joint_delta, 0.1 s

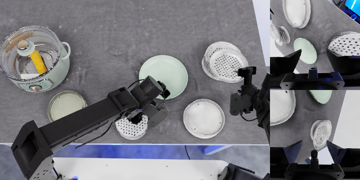R joints -20 78 40 -12 -20 -111, 342 -366 92, 69 12 -71, 70 11 70, 86. L joints -54 104 78 -35 0 90, 268 -52 92, 30 -38 -88, -52 71 -48, 87. Camera -1 -3 884, 37 2 -93, 0 -100 -2

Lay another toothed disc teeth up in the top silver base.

R490527403771448546501 L500501497504500500501
